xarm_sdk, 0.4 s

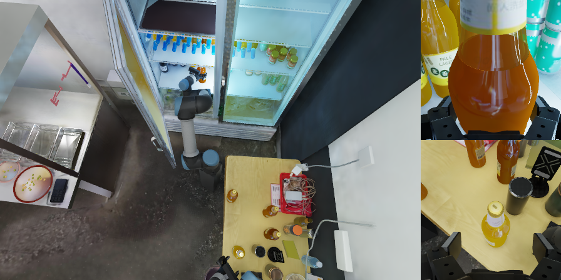R -99 -230 295, 55 15 -82, 26 -97 0, 75. L 168 1170 131, 68 59 -43, 66 -75 0, 67. Camera -157 -30 1695, 12 35 -93, 95 -32 0
right.set_servo_cartesian([-98.7, -230.3, 294.7, -179.7, -35.0, 14.9])
right.set_gripper_position(746)
left.set_servo_cartesian([168.4, 1170.2, 130.8, 179.9, -64.5, 41.0])
left.set_gripper_position(671)

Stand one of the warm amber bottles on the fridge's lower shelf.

right.set_gripper_position(747)
left.set_servo_cartesian([171.6, 1172.2, 121.2, 180.1, -64.3, 41.0])
left.set_gripper_position(270)
